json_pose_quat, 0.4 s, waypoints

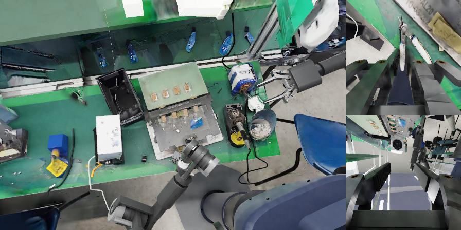R 368 -174 296, 1 99 -10, -99 0 -11, 52. L 260 150 18, -7 7 -100, 54 -84 -10, 13. Camera 183 230 1226, 24 -10 -97, -38 -92 0
{"right": {"position": [0.368, -0.174, 0.296], "rotation": [0.503, -0.551, 0.496, 0.444], "gripper": 0.052}, "left": {"position": [0.260, 0.150, 0.018], "rotation": [0.042, -0.959, -0.281, 0.026], "gripper": 0.013}}

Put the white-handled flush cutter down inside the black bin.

{"right": {"rotation": [0.503, -0.550, 0.497, 0.444], "gripper": 0.054}, "left": {"position": [0.260, 0.149, 0.021], "rotation": [0.042, -0.959, -0.280, 0.026], "gripper": 0.002}}
